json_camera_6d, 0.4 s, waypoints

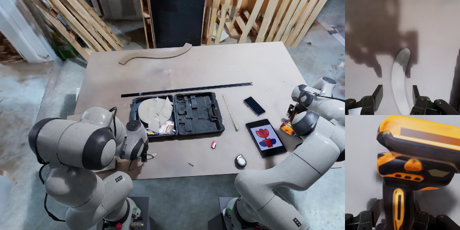R 826 21 1276, 1 59 81, 85 43 -32, 54. L -167 247 1142, 2 56 83, -17 -81 55, 51. Camera 1122, -2 -56 -83
{"right": {"position": [0.826, 0.021, 1.276], "rotation": [0.533, -0.685, 0.496, 0.846, 0.428, -0.318], "gripper": 0.054}, "left": {"position": [-0.167, 0.247, 1.142], "rotation": [-0.984, 0.157, -0.078, -0.174, -0.814, 0.554], "gripper": 0.051}}

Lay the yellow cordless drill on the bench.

{"right": {"position": [0.830, -0.004, 1.265], "rotation": [0.560, -0.689, 0.460, 0.829, 0.457, -0.324], "gripper": 0.015}, "left": {"position": [-0.168, 0.247, 1.142], "rotation": [-0.984, 0.162, -0.078, -0.177, -0.814, 0.553], "gripper": 0.052}}
